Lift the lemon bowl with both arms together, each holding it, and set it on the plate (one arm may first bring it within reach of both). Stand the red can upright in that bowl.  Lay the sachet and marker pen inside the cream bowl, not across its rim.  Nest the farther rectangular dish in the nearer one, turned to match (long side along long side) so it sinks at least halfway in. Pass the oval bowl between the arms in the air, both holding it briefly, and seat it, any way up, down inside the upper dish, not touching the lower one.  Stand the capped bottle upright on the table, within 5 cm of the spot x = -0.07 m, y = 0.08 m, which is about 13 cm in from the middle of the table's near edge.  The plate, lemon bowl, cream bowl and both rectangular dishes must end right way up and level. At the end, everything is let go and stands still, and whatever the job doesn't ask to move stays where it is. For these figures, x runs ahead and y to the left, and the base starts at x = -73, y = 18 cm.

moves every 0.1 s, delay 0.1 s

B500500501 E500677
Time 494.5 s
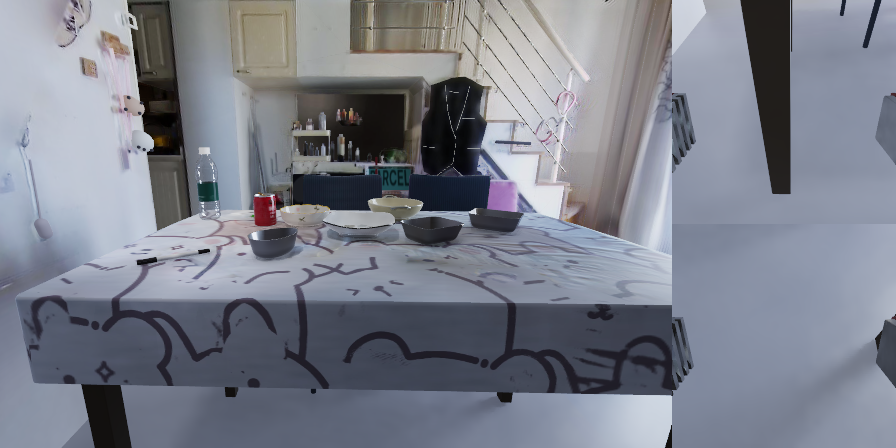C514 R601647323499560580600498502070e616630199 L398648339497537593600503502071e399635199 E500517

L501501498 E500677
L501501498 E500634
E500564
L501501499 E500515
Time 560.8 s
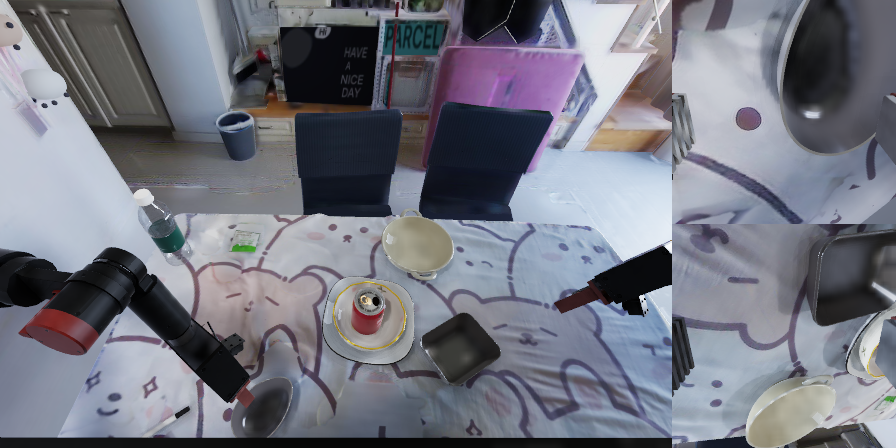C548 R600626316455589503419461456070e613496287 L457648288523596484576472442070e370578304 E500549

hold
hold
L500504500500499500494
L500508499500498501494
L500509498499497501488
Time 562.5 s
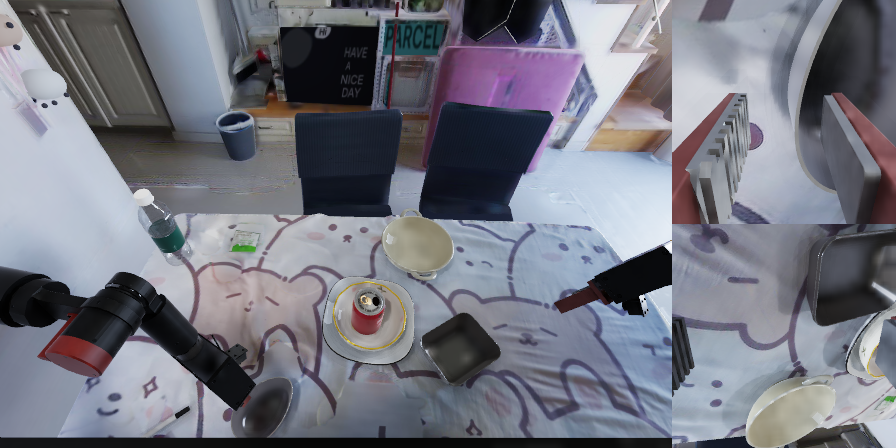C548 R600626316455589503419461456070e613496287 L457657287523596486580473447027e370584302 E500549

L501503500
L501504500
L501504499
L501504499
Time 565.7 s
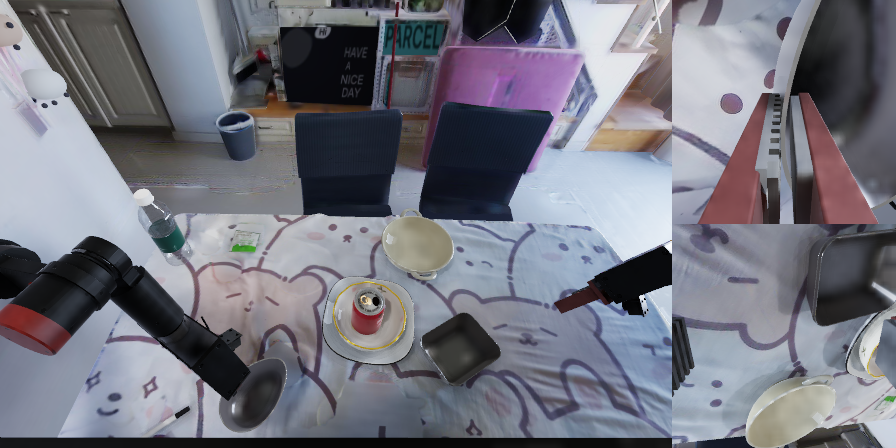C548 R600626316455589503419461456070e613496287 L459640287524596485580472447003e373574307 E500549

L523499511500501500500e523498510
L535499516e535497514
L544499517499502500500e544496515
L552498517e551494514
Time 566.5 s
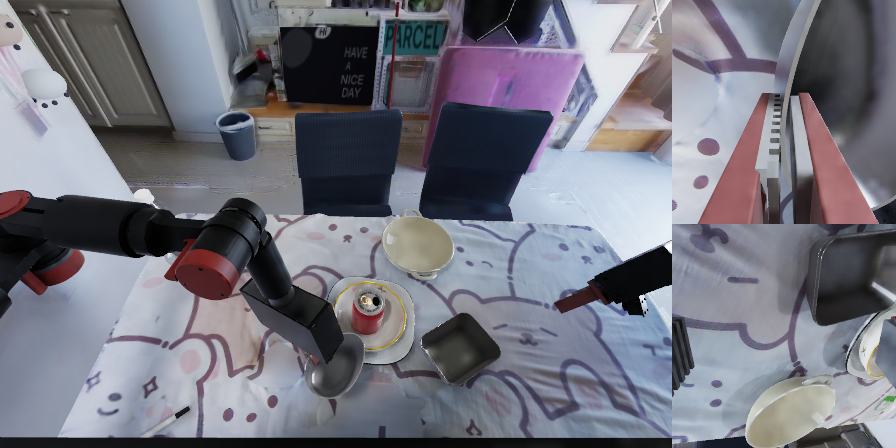C548 R600626316455589503419461456070e613496287 L494639298522596483578472444003e407571314 E500549

L555495497501503500500e555492493
L549496494e548493491
L540496493e539494490
L529497493500501499500e528495491
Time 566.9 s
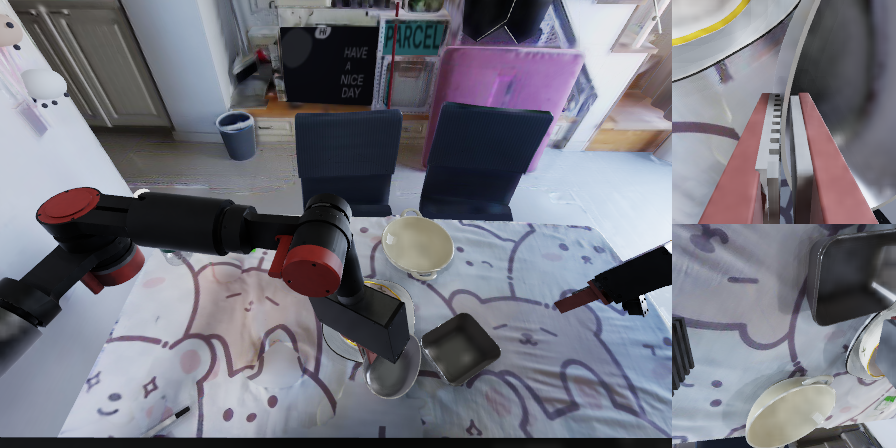C548 R600626316455589503419461456070e613496287 L516637297522596483577473442003e429568312 E500549

L517498495e516497495
L507499498e507498498
hold
hold
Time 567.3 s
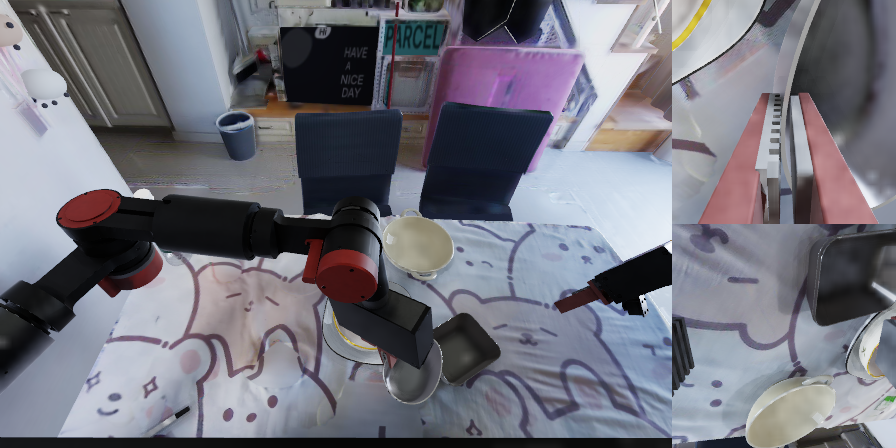C548 R600626316455589503419461456070e613496287 L522636295522596483576472442003e435567310 E500549

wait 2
R493500501501496500500e497501502
R474501502502484501500e491503507
R450502502504470504500e484507513
R430503499506460507500e477511517
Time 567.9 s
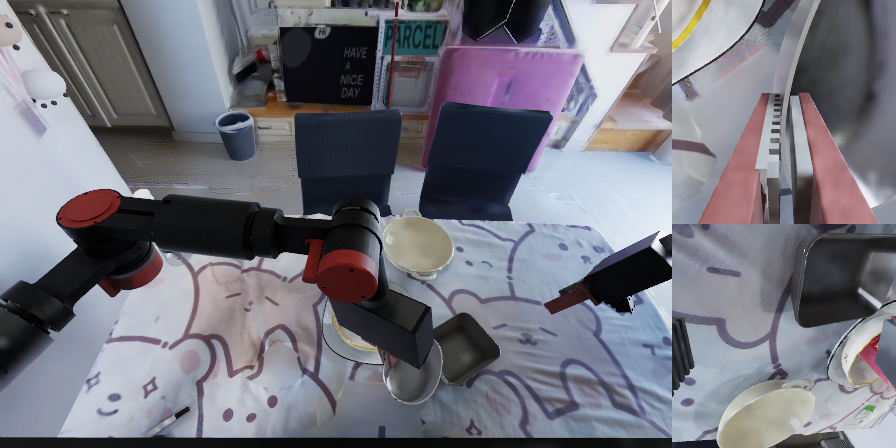C548 R592626317453588498428461443070e610497289 L522636295522596483576472442003e435566310 E500549

R418503492508454509500e472514519
R414502485508451510500e469515518
R417500480508454511500e470516517
R427499477507460512500e473515513
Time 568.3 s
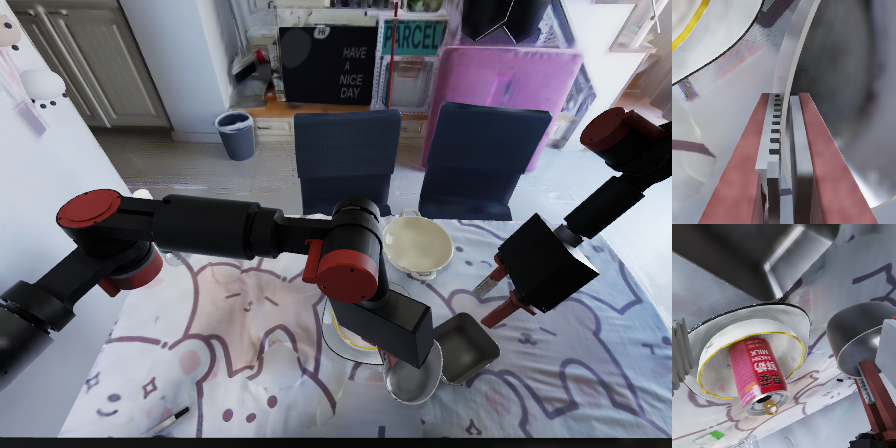C548 R558626313450583475487464408070e599503296 L522636295523596483576472442003e435566310 E500549

R444498479505469510500e478513510
R466498486503481506500e486508506
R487499494501493503500e495503502
R498500499
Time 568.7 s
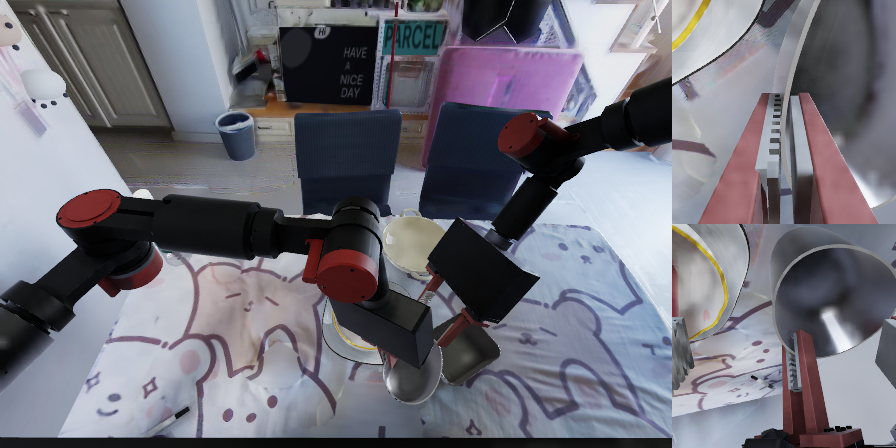C548 R538626306453579461527471408070e591507300 L522636295523596483576472442003e435566310 E500549

hold
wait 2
R499504500501501500494
R497507499501502500494
R496508498500502500488
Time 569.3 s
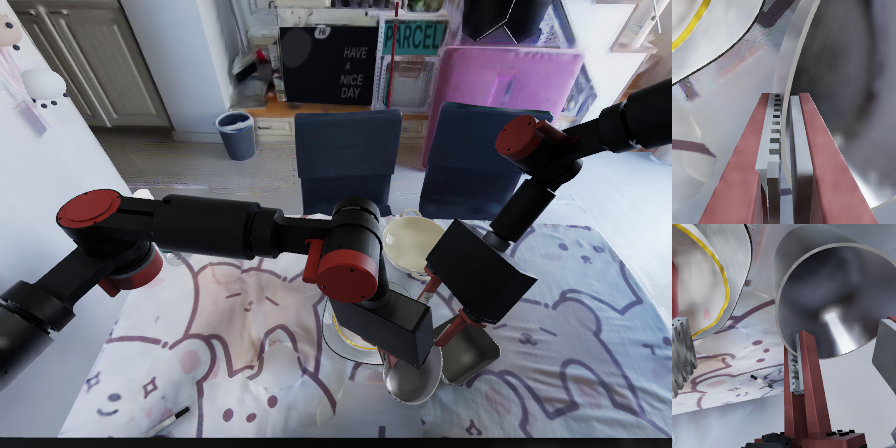C548 R537627306452579462527472408066e591508300 L522636295523596483576472442003e435566310 E500549

R496508499500502500488
R496507499500502500488
R497506499500502500488
R498504499500501500488
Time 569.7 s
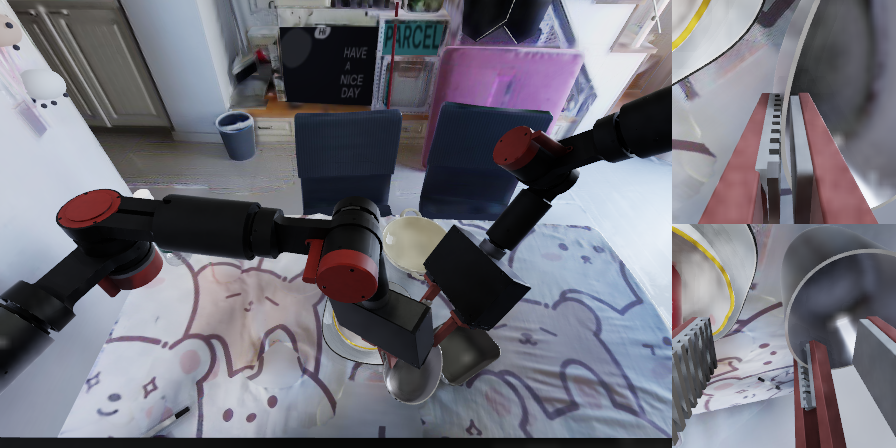C548 R536630306451579464524473407050e591509301 L522636295522596483576472442003e435566310 E500549

R498503499500500500488
R497504498500500500488
R497504498500500500488
R497503498500500500490
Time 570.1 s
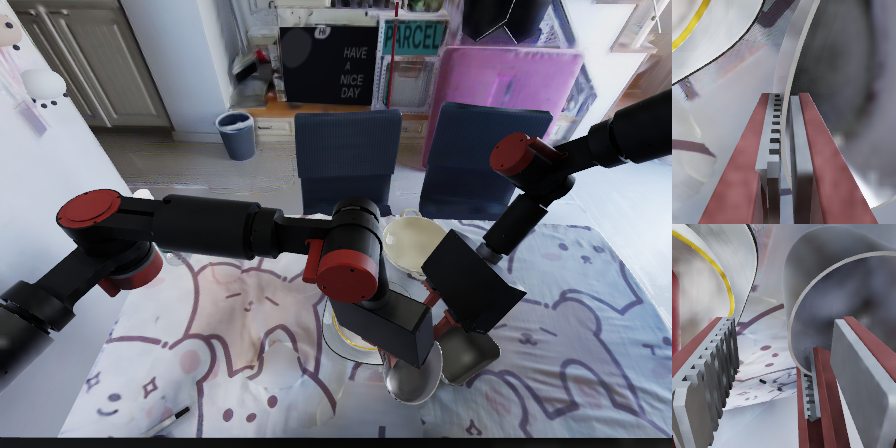C548 R535632305451579464523472407033e590510302 L522636295522596483576472442003e435566310 E500549

R498503498500500500494
R498503498
R498502499
R498502499
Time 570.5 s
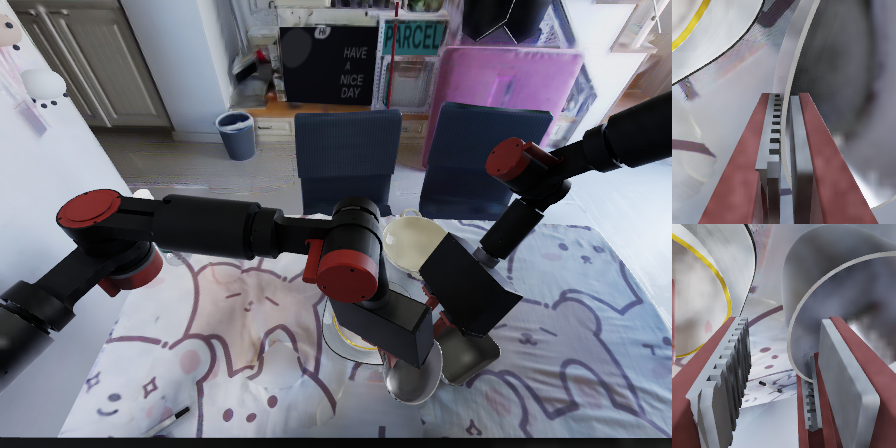C548 R534633305451579464523472407026e590511302 L522636295522596483576472442003e435566310 E500549

R499502499
R499503499
R498503499
R498502499
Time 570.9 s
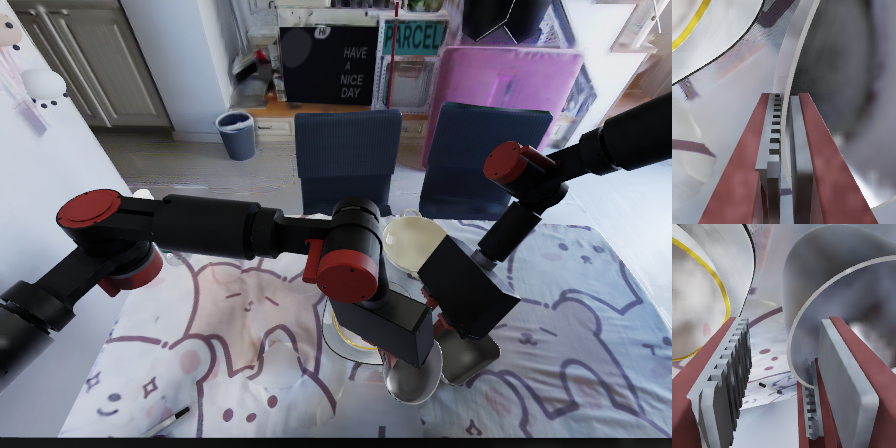C548 R534634304451579464523472407025e589512303 L522636295522596483576472442003e435566310 E500549

R498502499
R498502498
R498502499
R499503499
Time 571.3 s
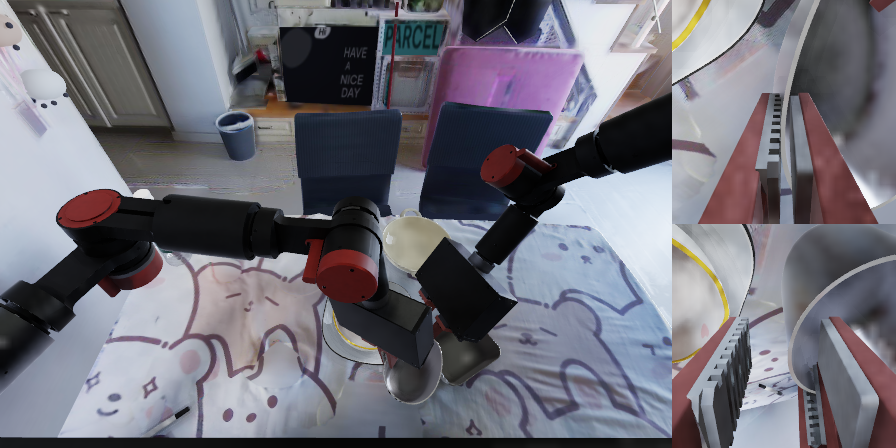C548 R533635304451579464523472407025e589513303 L522636295522596483576472442003e435566310 E500549

R499502499
hold
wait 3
R500500500500500500494
R500500500500500500494
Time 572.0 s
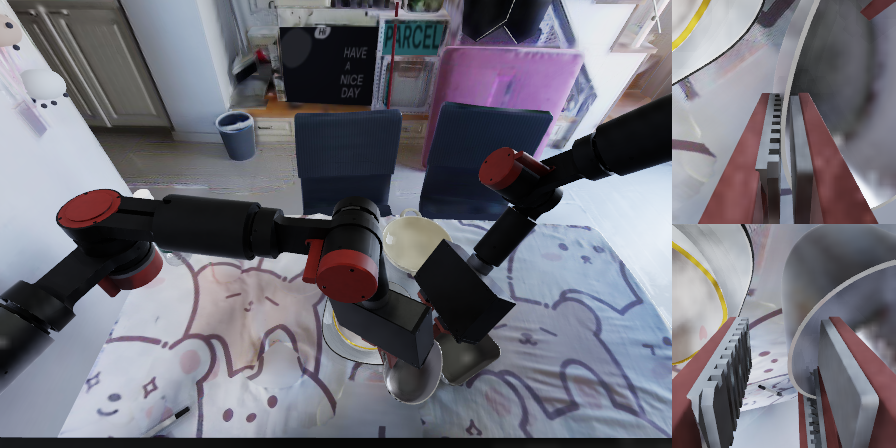C548 R532636303451579464523472407024e589513303 L522636295522596483576472442003e435566310 E500549

R500500500500500500488
R500500500500500500489
R500499500500500500491
R500499500500500500493
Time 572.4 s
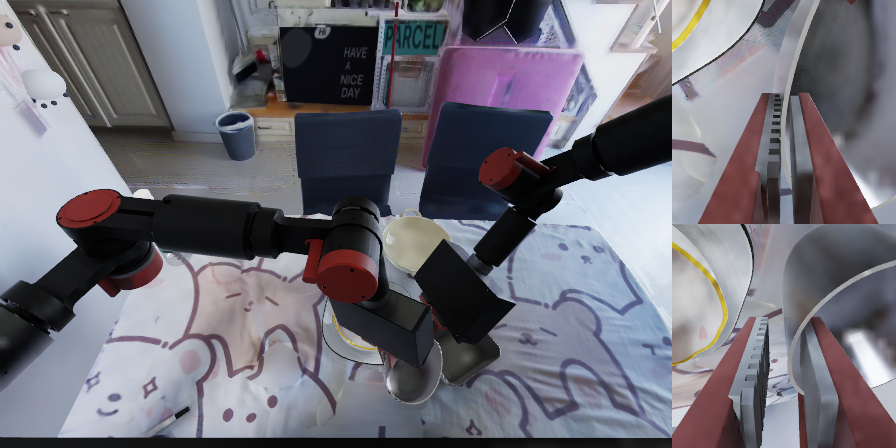C548 R532636303451579464523472407010e589513303 L522636295522596483576472442003e435566310 E500549

R500500500500500500495
hold
hold
hold
R500500500500500500504
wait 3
L500500500500500500523
L500500500500500500523
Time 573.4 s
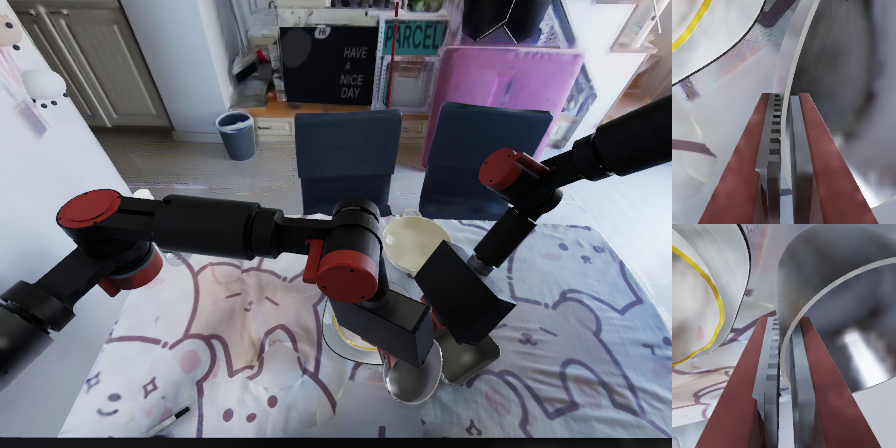C548 R533636303451579464523472407004e589513303 L522636296522596483576472442007e435566310 E500549

L500500500500500500515
hold
hold
hold
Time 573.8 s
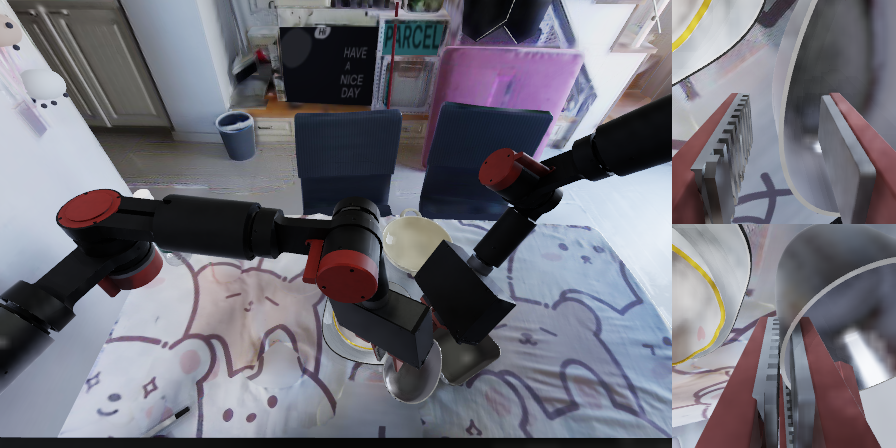C548 R532636303451579464523472407004e589513303 L522636296522596483576472442026e435566310 E500549

hold
L497488502
L494475504
L493466506
L492462506
L480466507502500503540
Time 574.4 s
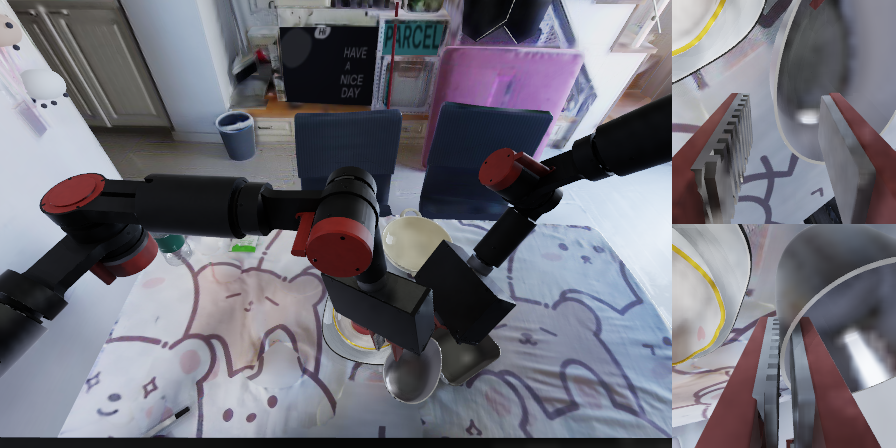C548 R532636303451579464523472407004e589513303 L520626297523596483576471442026e433561311 E500549

L468472508504500505540
L464474509505500506535
L464474509505500506523
L465474508505500506511
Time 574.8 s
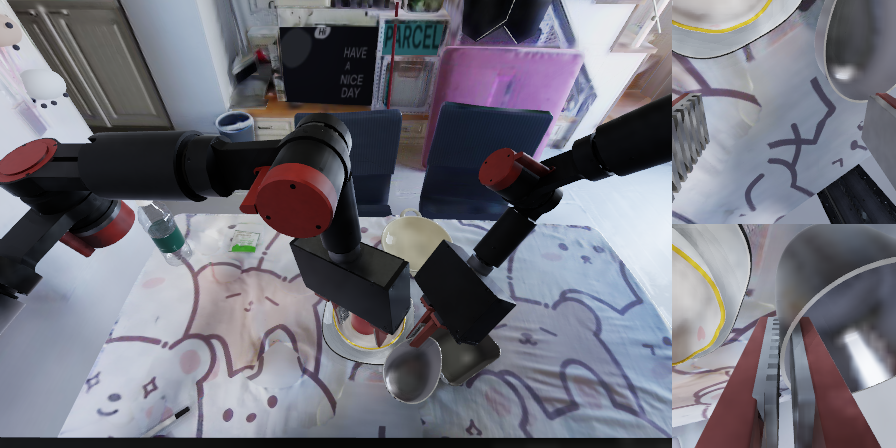C548 R532636303451579464523472407004e589513303 L508613300516598488578480440065e427551313 E500549

L465473509505500506500
L464473508505500506500
L464474508505500506500
L464474508505500506500
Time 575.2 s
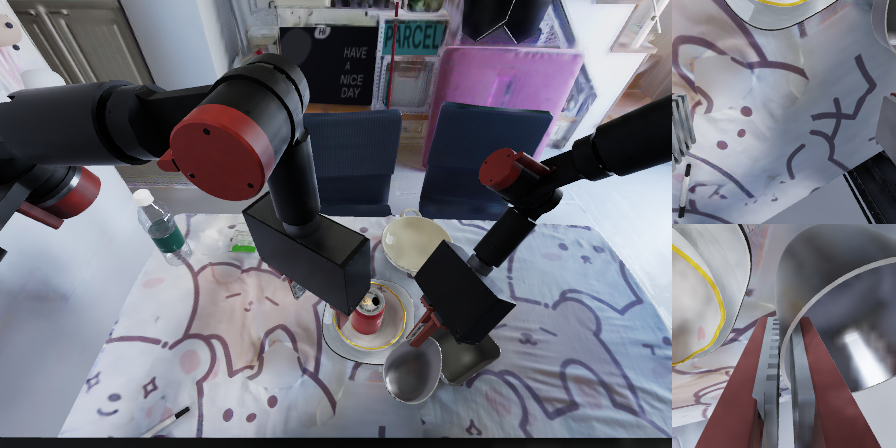C548 R532636303451579464523472407004e589513303 L492602303507600495579491439070e420542314 E500549

L464473508505499506500
L480484505503499503500
L495496502
hold
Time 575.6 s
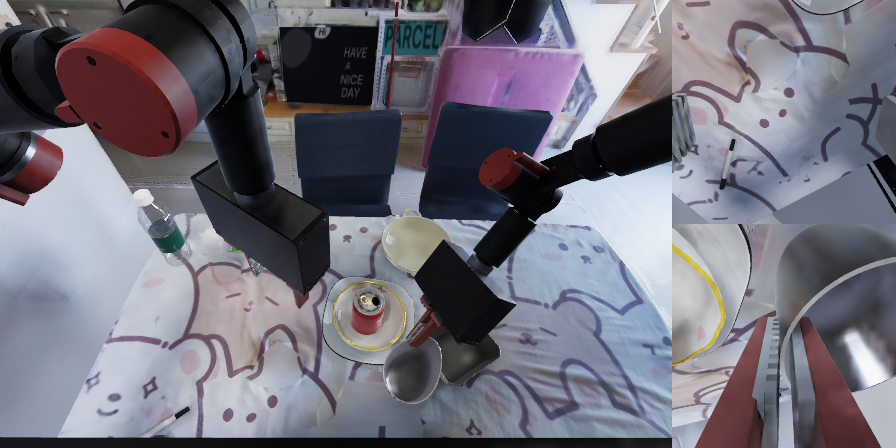C548 R532636303451579464523472407004e589513303 L481594306501600501580500439070e414536313 E500549

hold
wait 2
R519497513500505499500e512496499
R561490537500516499500e541491495
R592485547500524500500e562489489
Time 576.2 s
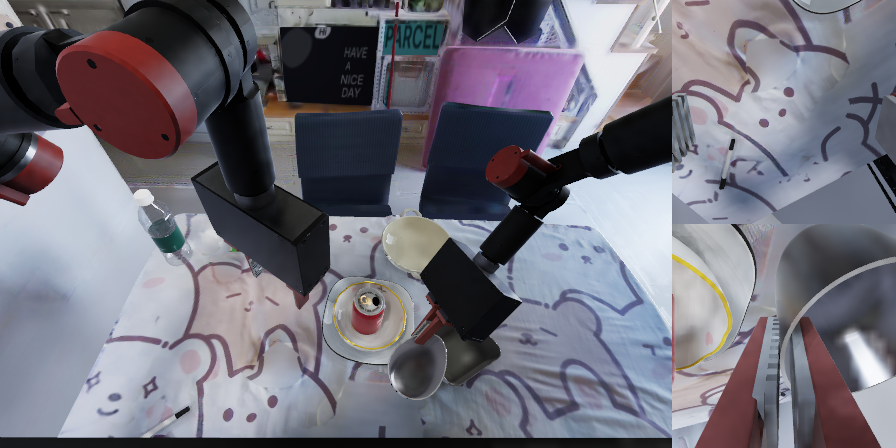C548 R539635307449579467517472406004e592513303 L481594306501600501580500439070e414536313 E500549

R578488532500521501500e552492488
R535495512500510501500e524497494
R506498502
hold
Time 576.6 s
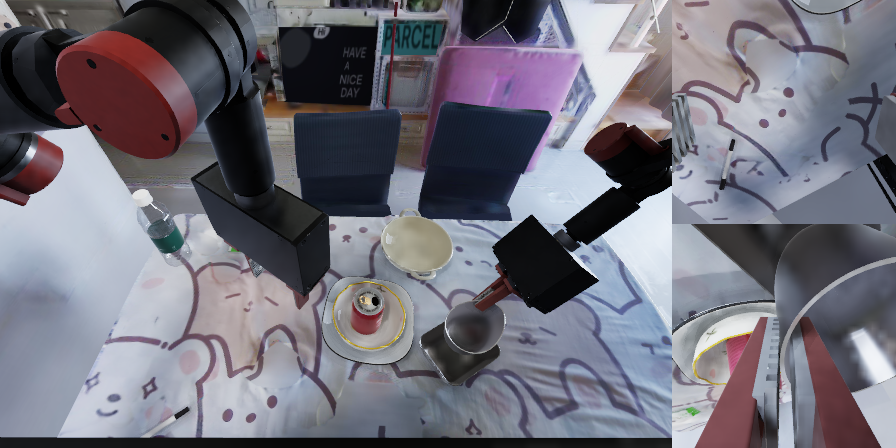C548 R564632318443579479496472404004e609510300 L481594306501600501580500439070e414536313 E500549

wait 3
R500506500
R499512500
R499514499
R500514500
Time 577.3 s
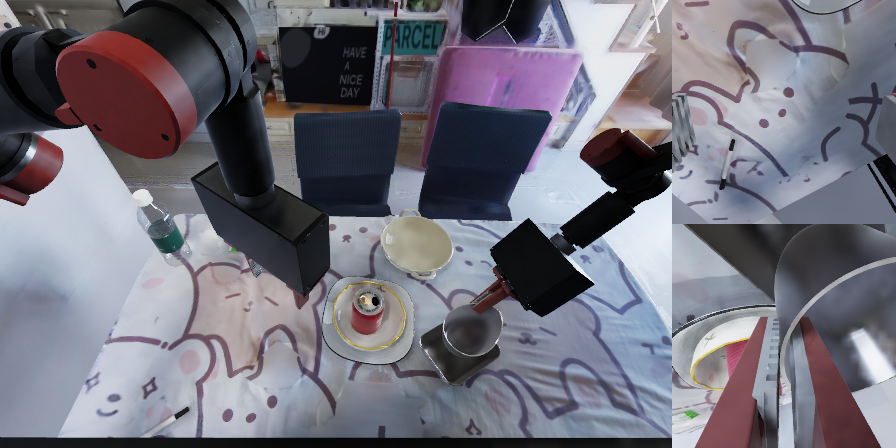C548 R563634318443579479496472404004e609512301 L481594306501600501580500439070e414536313 E500549

R500514500
R500509500
R500509500
R500512500
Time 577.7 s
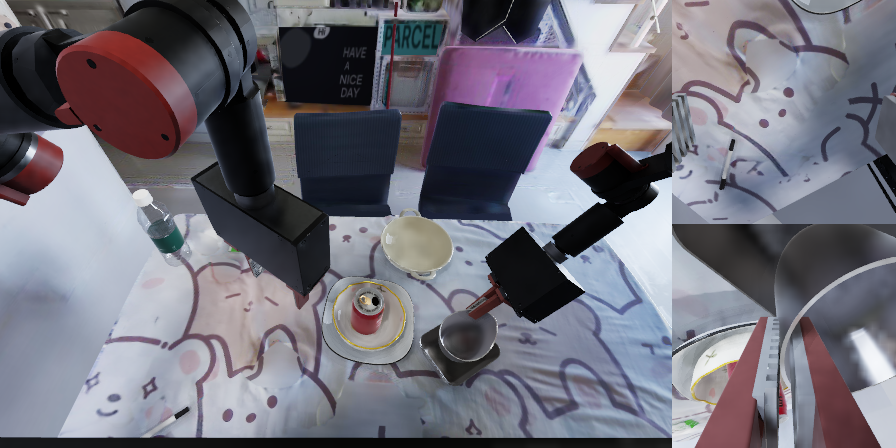C548 R563639318443579479496472404004e609516303 L481594306501600501580500439070e414536313 E500549

R500514499
R500514499
R500515500
R500510500
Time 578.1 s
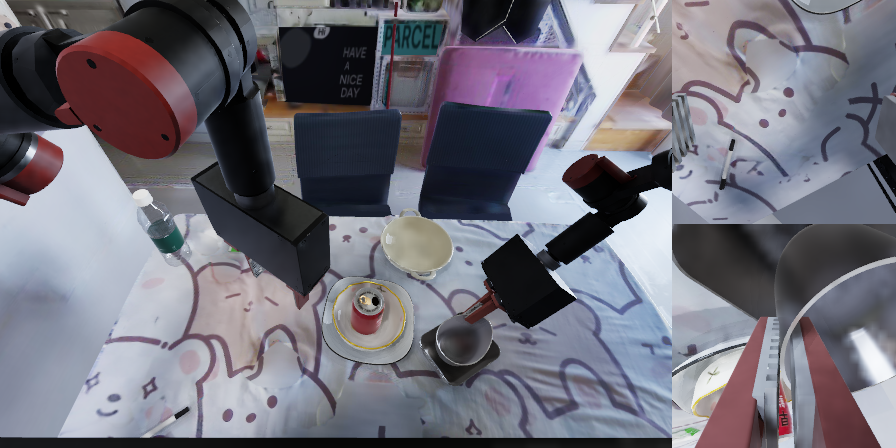C548 R563645318443579479496472404004e610520306 L481594306501600501580500439070e414536313 E500549

R500509500
R500512500
R500514499
R500514500499500500500
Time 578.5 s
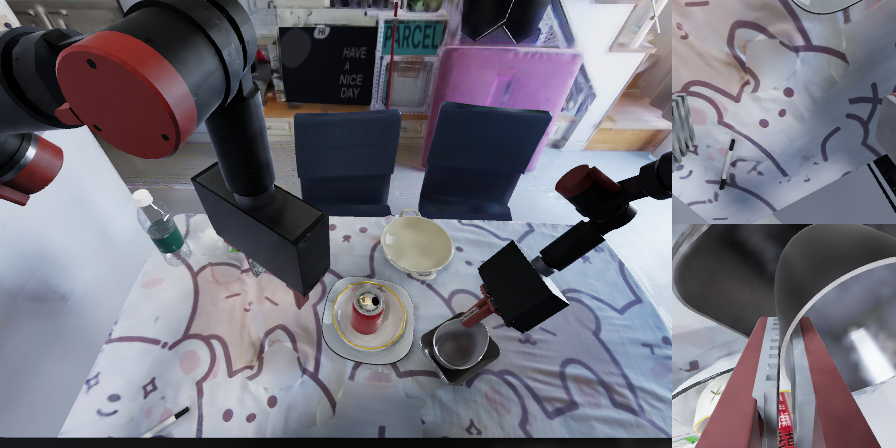C548 R563650318443579479496472404004e610524308 L481594306501600501580500439070e414536313 E500549

R500514500
R500509500
R500506499
R500507500
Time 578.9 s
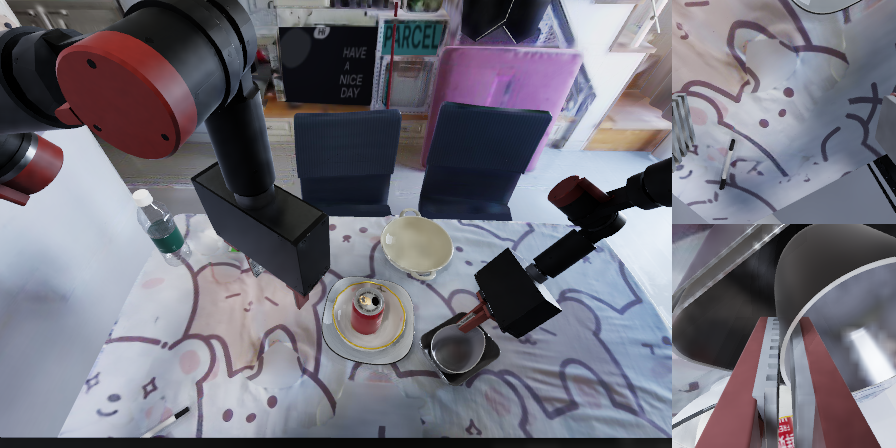C548 R563655318443579478496471404004e610529309 L481594306501600501580500439070e414536313 E500549

R500506500
R500504500
R500501500500500500514
R500500500500499500509
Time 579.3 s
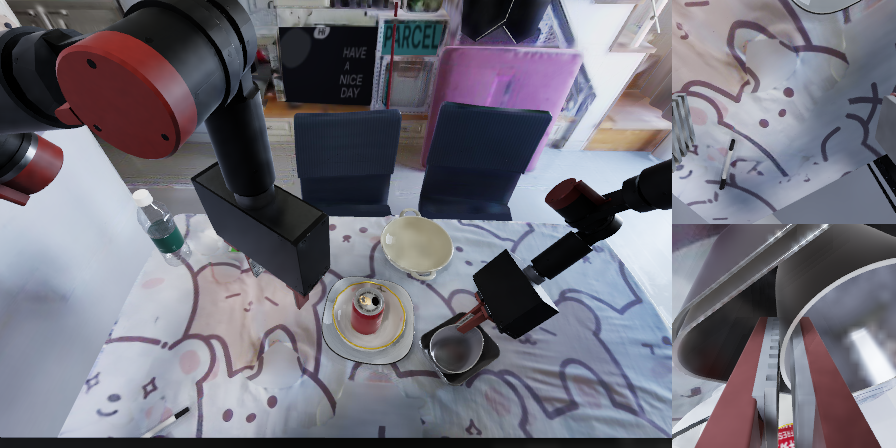C548 R563656318443579478496471404006e610530310 L481594306501600501580500439070e414536313 E500549

hold
hold
hold
hold
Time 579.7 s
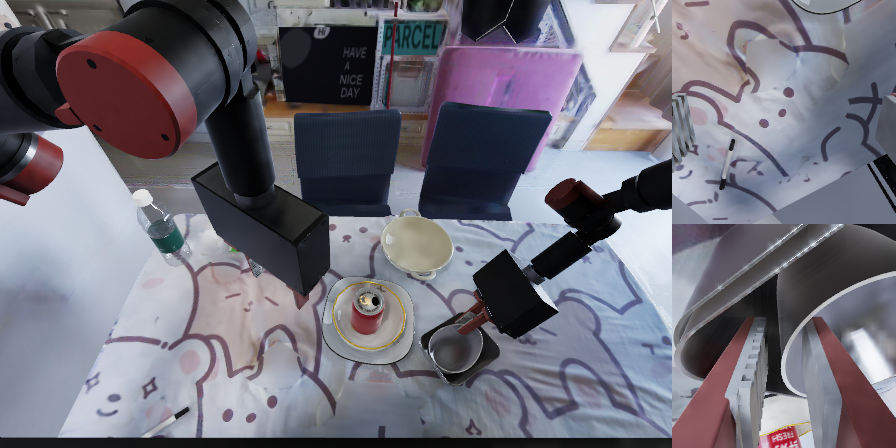C548 R563656318443579478497471404013e610530310 L481594306501600501580500439070e414536313 E500549

hold
R505493502
R510486503
R512483505
R513483505
R513469505500500500540
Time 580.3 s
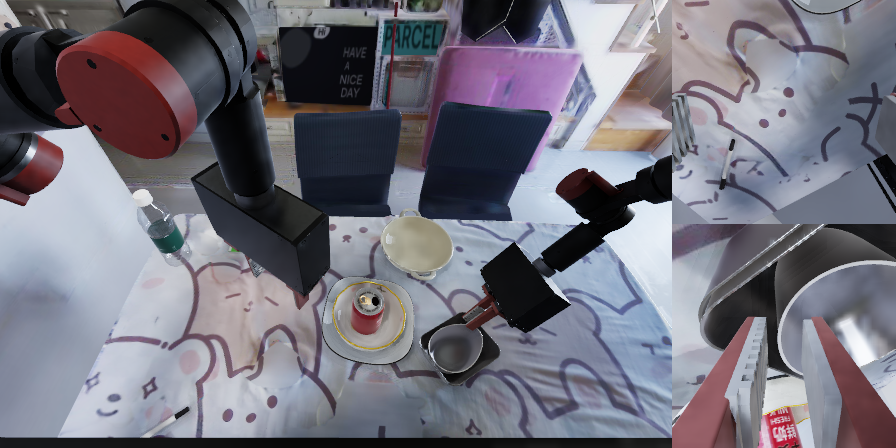C548 R566651319443579478497471404013e612526308 L481594306501600501580500439070e414536313 E500549

R513456506500501500540
R514451507501500500540
R514451505501500500535
R508472503500500500523
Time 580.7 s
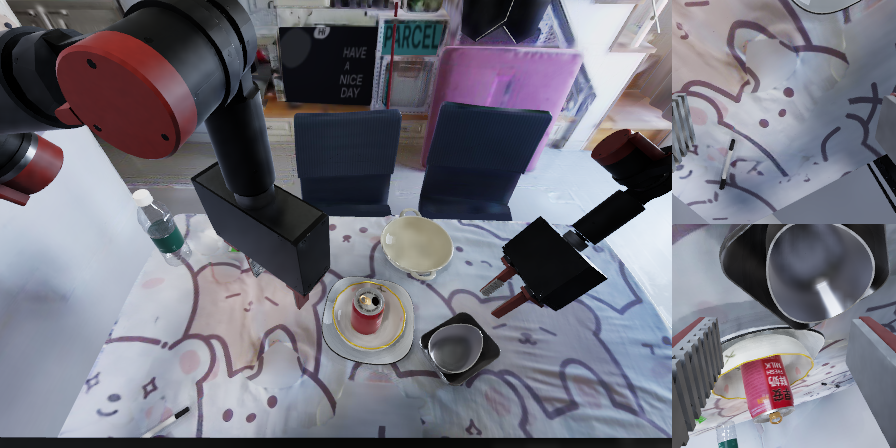C548 R572634321443579478497471404053e613515302 L481594306501600501580500439070e414536313 E500549

R502493502500500500511
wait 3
B499496494
B496493489
B494489484
